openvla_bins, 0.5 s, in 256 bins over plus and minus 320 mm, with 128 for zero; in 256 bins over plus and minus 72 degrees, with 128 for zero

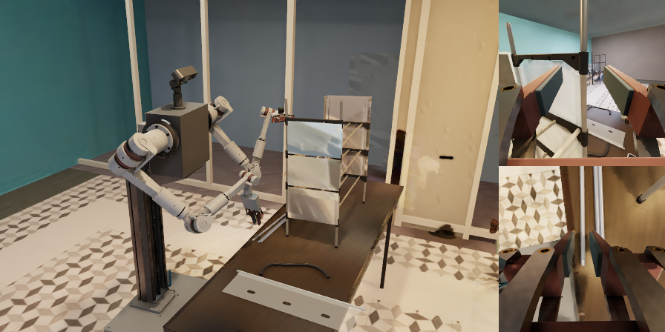R 38 281 2216, 21 75 63, 85 18 -50, 19. L 171 -221 2107, 8 20 -98, -99 8 -7, 50. Camera 1114, 0 -94 -34

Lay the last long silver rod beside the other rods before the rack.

done
